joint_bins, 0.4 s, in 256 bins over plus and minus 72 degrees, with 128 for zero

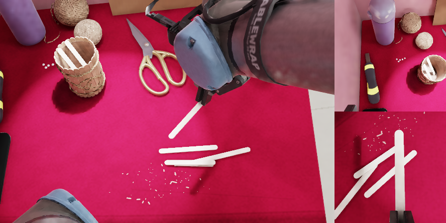R joints -46 -101 -115 -58 108 -100, 383 -3 103, -26 20 -94, 60 80 0, 8. L joints -45 -55 -111 -86 72 40, 370 364 409, 45 -1 -89, 3 -100 3, 87. Camera -1 -2 700, 50 9 -86, 5 -100 -8

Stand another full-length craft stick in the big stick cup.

139 127 136 123 112 119 1 128 128 128 128 128 128 255
